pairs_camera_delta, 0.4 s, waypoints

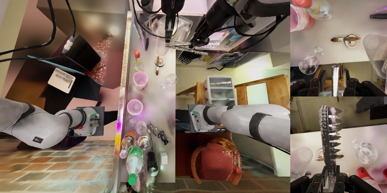R 234 -264 407, -14 12 98, -15 98 -14, 21. L 111 -290 390, 17 16 97, 15 -98 14, 41. Camera 905, 3 -14 -99

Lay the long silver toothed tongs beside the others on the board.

R: position x=+1 y=+2 z=+2 rotation rx=-0.2 ry=+0.1 rz=+0.0 grip=-20 | L: position x=+26 y=+15 z=+46 rotation rx=+0.0 ry=-0.4 rz=+0.1 grip=+1
